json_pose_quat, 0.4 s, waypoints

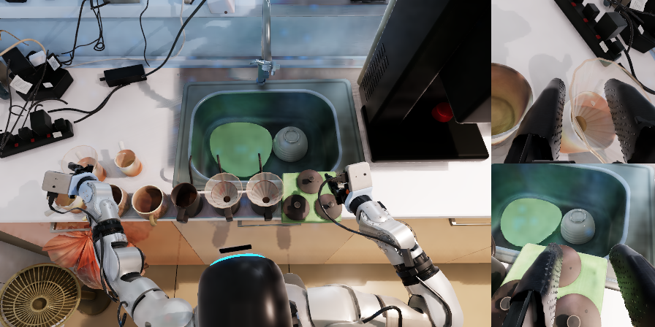R 287 -253 159, 87 11 -48, 12 -99 -1, 39. L 421 437 113, 63 67 -40, 76 -41 50, 31. Camera 11 -5 862, 44 -4 -90, -14 -99 -3
{"right": {"position": [0.287, -0.253, 0.159], "rotation": [0.036, -0.858, -0.047, -0.510], "gripper": 0.039}, "left": {"position": [0.421, 0.437, 0.113], "rotation": [0.063, -0.641, -0.537, -0.544], "gripper": 0.031}}

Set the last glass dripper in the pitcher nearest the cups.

{"right": {"position": [0.287, -0.252, 0.159]}, "left": {"position": [0.421, 0.440, 0.104], "rotation": [0.068, -0.647, -0.536, -0.538], "gripper": 0.000}}
